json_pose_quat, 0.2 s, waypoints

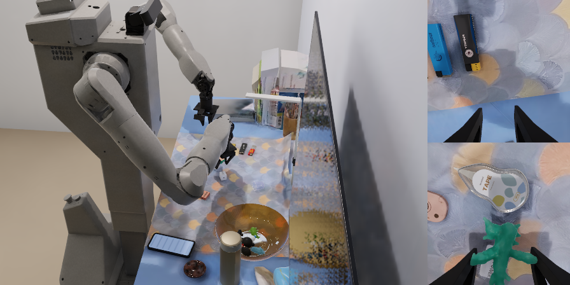R 379 117 51, -7 7 -100, 79 62 -1, 51. L 291 356 102, 1 0 -100, -97 25 -1, 30. Camera 497 -1544 1304, -7 82 -56, 100 9 0
{"right": {"position": [0.379, 0.117, 0.051], "rotation": [0.044, -0.437, -0.898, -0.016], "gripper": 0.051}, "left": {"position": [0.291, 0.356, 0.102], "rotation": [0.002, -0.611, 0.792, -0.003], "gripper": 0.030}}

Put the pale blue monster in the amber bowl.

{"right": {"position": [0.382, 0.115, 0.064], "rotation": [0.041, -0.440, -0.897, -0.017], "gripper": 0.010}, "left": {"position": [0.291, 0.357, 0.103], "gripper": 0.032}}
